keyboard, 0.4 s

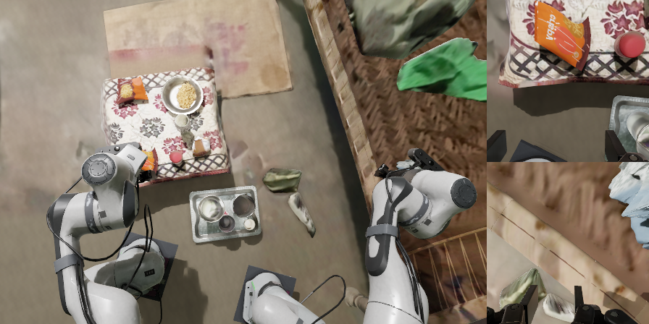R 629 901 79, 11 98 18, 77 3 -64, 38. L -220 985 64, 0 100 0, 98 0 21, 88. Camera 1386, 15 98 14, 99 -15 0

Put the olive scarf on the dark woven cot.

R> a45 f37 w6 k2 q1 j2
